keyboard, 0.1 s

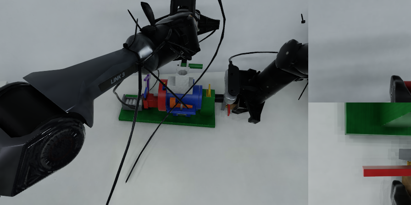R 195 513 470, -30 91 29, 15 -25 96, 15. L 60 304 562, 14 35 93, 99 -1 -15, 14. Camera 547, -4 72 69, 100 5 0

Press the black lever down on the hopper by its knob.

R> x7 L> x5
